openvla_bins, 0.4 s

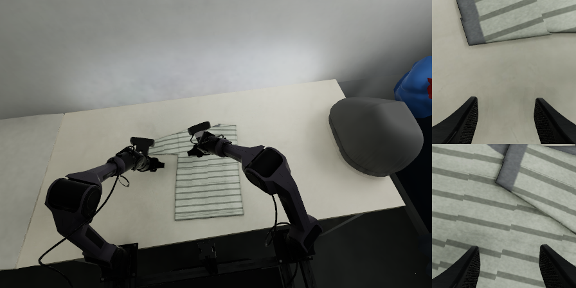R -38 17 1045, -4 8 100, 94 -34 7, 52. L -282 83 1011, -4 15 99, 99 12 2, 51. Camera 968, -2 -51 -86

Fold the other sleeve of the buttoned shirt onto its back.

113 102 154 135 136 169 133 108 107 150 133 120 88 132
